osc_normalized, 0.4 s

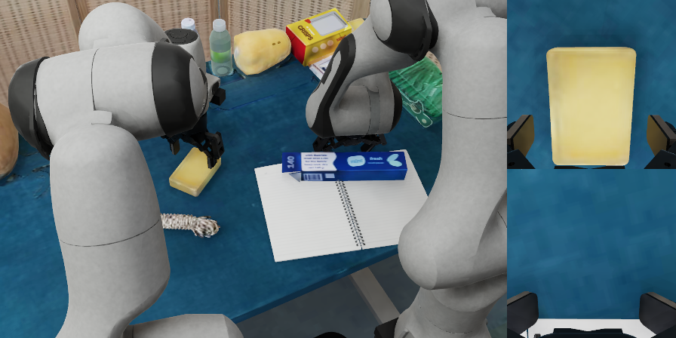R 478 -338 -11, 5 -1 -100, -23 -97 0, 85. L 555 17 61, 0 0 -100, -76 -65 1, 85. Camera -308 234 1042, 60 -25 -76, -39 -92 0

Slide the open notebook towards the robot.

[-0.058, 0.013, 0.010, -0.001, -0.009, -0.005, -1.00, 0.000, 0.000, 0.000, 0.000, 0.000, 0.000, -1.00]
